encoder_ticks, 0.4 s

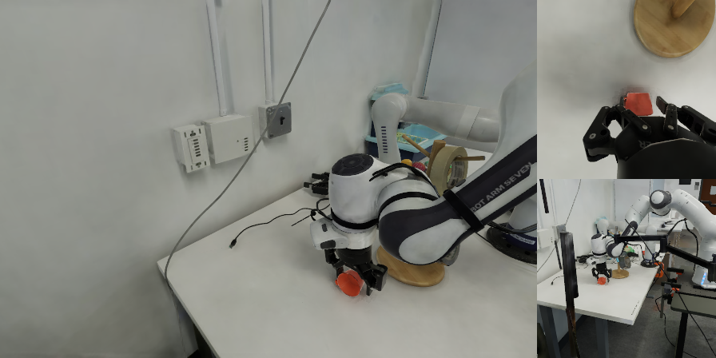R joints -18 58 28 -91 -49 134 -60, 665 39 22, 0 -17 -99, -99 -11 2, 73. Camera 428 471 551, 70 -55 -45, -64 -77 -5
1846,2705,2362,1012,1491,3576,1361,73

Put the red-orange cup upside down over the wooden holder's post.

1864,2704,2345,1018,1469,3577,1386,14
